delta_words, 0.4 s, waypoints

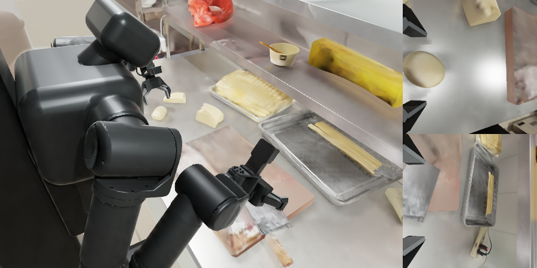R 192 626 535, 63 59 51, 62 1 -79, 107. L -199 753 1152, 28 85 -44, -86 1 -51, 102. Camera 818, 0 63 78, 100 0 0

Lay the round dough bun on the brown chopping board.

L left 9 down 5 away 6 tipaway 1 cw 2 tipleft 1 open 1
